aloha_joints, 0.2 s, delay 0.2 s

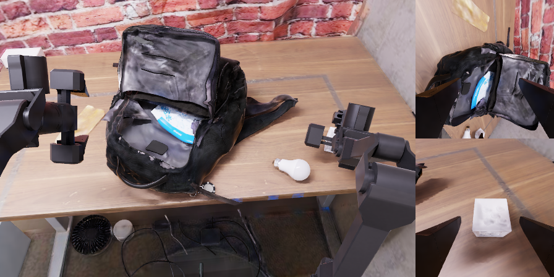R joints -24 105 51 13 0 0, 424 -437 56, 70 -30 -65, -40 -91 -1, 86. L joints -2 80 75 -39 7 -84, 394 214 251, 71 -15 -69, 68 -13 72, 86. Camera -120 -25 739, 65 -4 -76, -9 -100 -2
[-0.035, 1.395, 1.314, -0.686, 0.125, -1.463, 1.00, -0.418, 1.828, 0.896, 0.222, -0.005, 0.004, 1.00]

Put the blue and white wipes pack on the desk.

[-0.035, 1.395, 1.314, -0.686, 0.125, -1.463, 1.00, -0.417, 1.739, 0.911, 0.130, -0.003, 0.005, 0.99]
